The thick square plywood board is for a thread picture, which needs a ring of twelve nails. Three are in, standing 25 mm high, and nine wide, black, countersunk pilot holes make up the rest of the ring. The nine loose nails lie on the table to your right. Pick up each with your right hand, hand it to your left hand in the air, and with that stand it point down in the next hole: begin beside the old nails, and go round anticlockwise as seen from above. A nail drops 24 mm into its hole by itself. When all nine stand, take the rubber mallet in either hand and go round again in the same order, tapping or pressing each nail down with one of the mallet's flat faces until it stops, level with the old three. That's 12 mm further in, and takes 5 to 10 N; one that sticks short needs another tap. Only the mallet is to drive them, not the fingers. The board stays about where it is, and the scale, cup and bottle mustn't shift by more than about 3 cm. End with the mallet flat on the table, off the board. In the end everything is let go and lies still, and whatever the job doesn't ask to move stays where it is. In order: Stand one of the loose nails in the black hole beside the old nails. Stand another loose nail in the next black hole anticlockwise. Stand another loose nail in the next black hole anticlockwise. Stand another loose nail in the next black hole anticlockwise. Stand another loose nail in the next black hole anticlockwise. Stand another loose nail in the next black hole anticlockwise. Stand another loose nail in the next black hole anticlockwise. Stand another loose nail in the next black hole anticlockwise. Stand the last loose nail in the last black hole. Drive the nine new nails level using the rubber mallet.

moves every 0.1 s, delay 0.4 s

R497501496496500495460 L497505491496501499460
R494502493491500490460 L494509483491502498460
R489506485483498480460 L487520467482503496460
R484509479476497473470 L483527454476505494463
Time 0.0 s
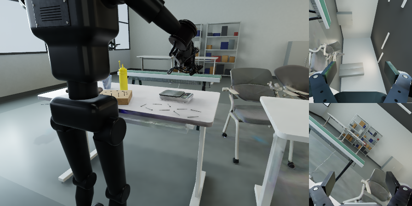C518 R555515545521496598575436481088e527491429 L437487609583487554490401492088e351478523

R482512474473494469482 L482534444470505493475
R479515473472491468493 L482535441467504493488
R481519473472488468500 L485536438465504494500
R479521474472485469500 L487536440464503494500
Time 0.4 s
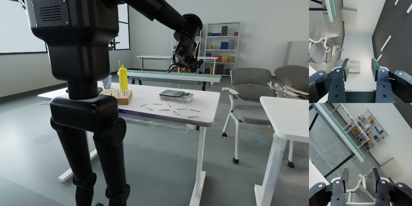C518 R551518542520510597560420496039e531485424 L434491599585492552484402511039e342479519

R481524474473482471500 L492536439461501494500
R480525476474480472500 L496538439459500494500
R482528476474477474500 L501537439456498495500
R480529478474475476500 L504537441454497496500
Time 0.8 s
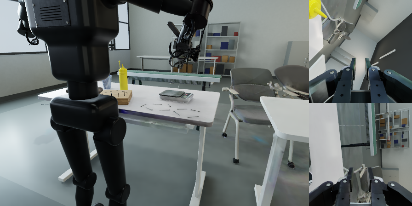C518 R542527531518541589515409539027e537472419 L429504575588507547476421557020e327477509

R483531478474472478500 L511534444453495496500
R479532481475470481500 L514534449452492497500
R484532482476468482500 L521530454453490498500
R483533483476466485500 L524529460454488499500
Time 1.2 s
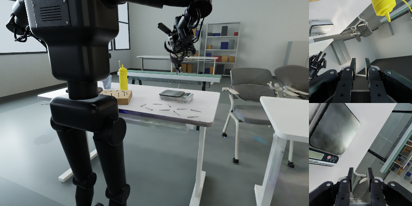C518 R534538521514565574471431566027e539464422 L428517554589523540470464588020e321474503

R487531485476466488500 L532527468464490499500
R488530487477465490500e483497543 L538527475472492500500
R490527491478463494500e479500544 L533521485484495500500
R492525493478462496500 L527514491494499499500
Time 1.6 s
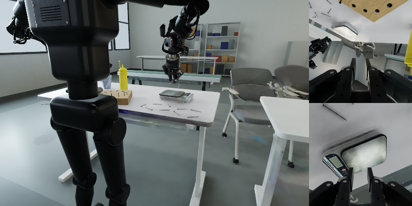C518 R526554510508588547422476558027e537461434 L433534532585546525456537582020e323479502

R495525495483470498500 L514508496
R495525496486477499500 L505502498
R498519498492487499500
R498513500497495500500
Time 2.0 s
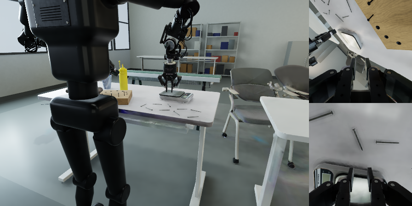C518 R521567503501599517401499512027e531462449 L445544524582554517448561560020e332491503

R500507499
R500503499
hold
hold
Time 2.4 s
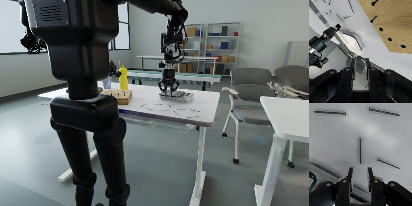C518 R520575502500600501401500484027e522467460 L448545523583554517448562560020e335493503

R498500500
R495498501
R493498501
R493497503500499500500
R493497503
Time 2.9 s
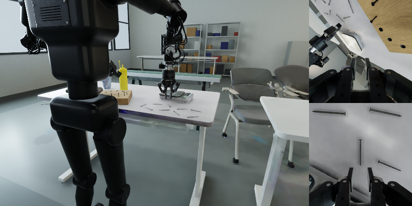C518 R520576502500600500401500484027e521468460 L448545523583554517448561560020e335493503

R493497503
R493497502500499501500e496492506
R492497502e495491507
R496497503
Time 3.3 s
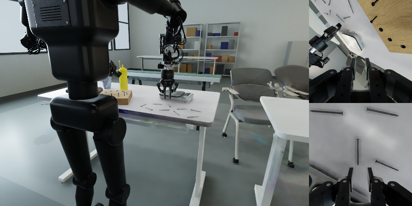C518 R518576502501600500401501483027e521467461 L448545523583554516448561560020e335493503

R498499502
R500501501
R500501501
R500502500
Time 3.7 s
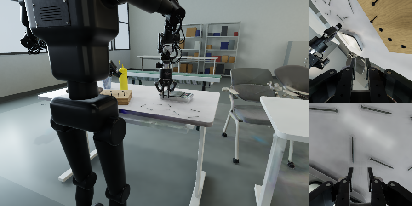C518 R516575502500600500402500482027e520466462 L448545523583554516448561560020e335493503

R500502499
R500503499
R500503500e496497505
R500502500e495497505
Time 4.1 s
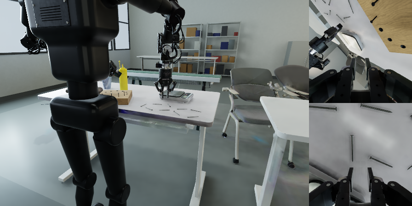C518 R515575503500600500402500482027e519466463 L448545523583554516448561560020e335493503

R501500502
R500501502
R500502501
R500502500
